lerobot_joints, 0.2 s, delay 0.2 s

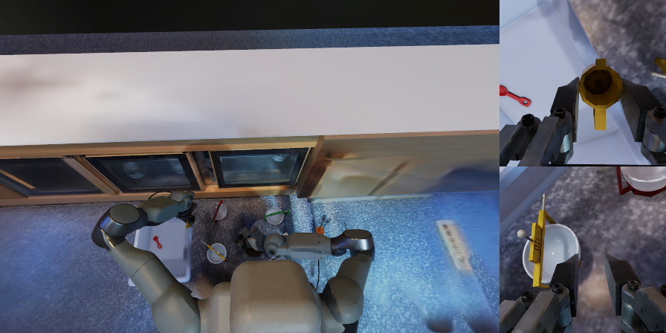R joints -15 54 -70 103 75 -17 20, 335 97 183, 26 63 -74, 76 -60 -25, 22. L joints -39 -46 121 -86 -115 42 -7, 433 353 205, -5 7 -100, -41 -91 -4, 31. Camera 37 43 1508, 50 -3 -87, -5 -100 1
{"right_j1.pos": -15.2, "right_j2.pos": 54.2, "right_j3.pos": -70.4, "right_j4.pos": 103.0, "right_j5.pos": 75.4, "right_j6.pos": -17.1, "right_j7.pos": 20.0, "right_grip.pos": 22, "left_j1.pos": -39.0, "left_j2.pos": -46.0, "left_j3.pos": 120.9, "left_j4.pos": -86.0, "left_j5.pos": -114.9, "left_j6.pos": 42.4, "left_j7.pos": -6.6, "left_grip.pos": 31}

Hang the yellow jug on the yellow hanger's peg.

{"right_j1.pos": -15.2, "right_j2.pos": 54.2, "right_j3.pos": -70.4, "right_j4.pos": 103.0, "right_j5.pos": 75.4, "right_j6.pos": -17.1, "right_j7.pos": 20.0, "right_grip.pos": 22, "left_j1.pos": -39.8, "left_j2.pos": -55.9, "left_j3.pos": 126.8, "left_j4.pos": -86.1, "left_j5.pos": -107.2, "left_j6.pos": 39.9, "left_j7.pos": 3.9, "left_grip.pos": 0}
